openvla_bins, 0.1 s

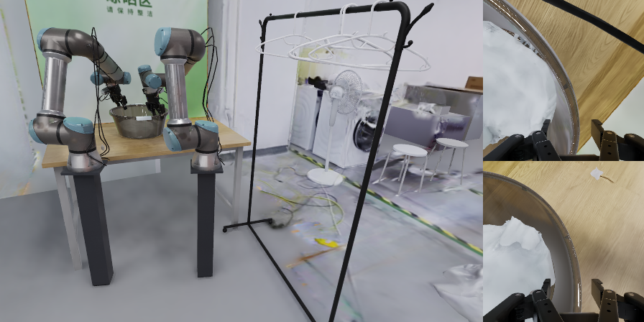R -526 -278 1795, 9 81 59, 85 25 -47, 60. L -823 -369 1957, 12 77 63, -85 -25 47, 59. Camera 1304, 6 -92 -38

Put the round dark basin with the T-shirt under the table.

128 129 128 128 128 128 173 128 129 129 128 128 128 173
